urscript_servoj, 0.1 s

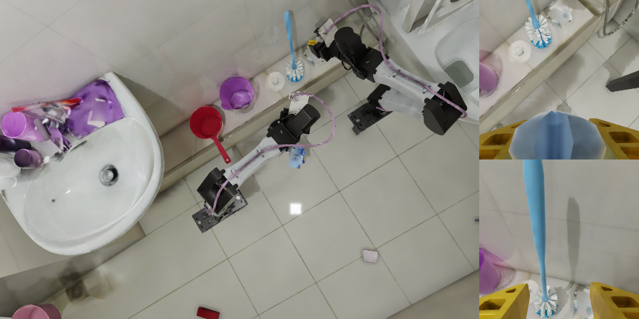R joints 15 51 28 -6 2 1, 302 -277 421, 85 19 -49, 22 -98 0, 43. L joints -81 105 82 -37 -19 -33, 125 -87 390, 40 -41 -82, -69 -73 3, 38. Camera -105 62 1665, 16 8 -98, -53 -83 -16
servoj([0.2551, 0.8911, 0.4844, -0.1089, 0.0322, 0.0169]) # right
rq_move(138) # right
servoj([-1.4105, 1.8345, 1.4282, -0.6459, -0.3342, -0.5716]) # left
rq_move(152) # left

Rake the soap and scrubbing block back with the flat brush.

servoj([0.2403, 0.8807, 0.5051, -0.1301, -0.0183, -0.0170]) # right
rq_move(134) # right
servoj([-1.4729, 1.8042, 1.3458, -0.5136, -0.2699, -0.5246]) # left
rq_move(255) # left
